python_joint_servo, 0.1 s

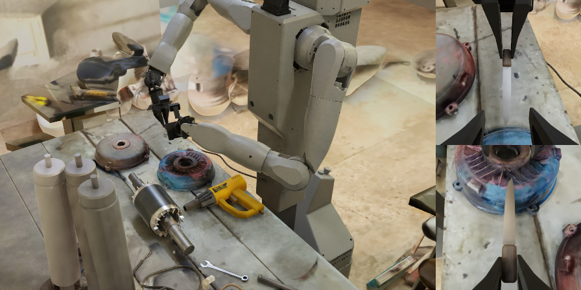R joints -20 -91 60 110 -39 7 42, 373 -356 119, 11 70 -70, 99 -15 0, 14. L joints 24 13 -55 -100 -2 36 55, 390 -248 151, -14 -81 -57, -99 17 0, 42. Camera 1220 1334 1295, -46 -69 -56, -83 55 0
right.servo_j([-0.344, -1.596, 1.039, 1.912, -0.681, 0.130, 0.731])
right.gripper.move(0.014)
left.servo_j([0.412, 0.223, -0.959, -1.747, -0.037, 0.632, 0.958])
left.gripper.move(0.042)

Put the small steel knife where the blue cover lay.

right.servo_j([-0.344, -1.597, 1.038, 1.914, -0.684, 0.129, 0.729])
right.gripper.move(0.000)
left.servo_j([0.417, 0.213, -0.970, -1.729, -0.041, 0.630, 0.958])
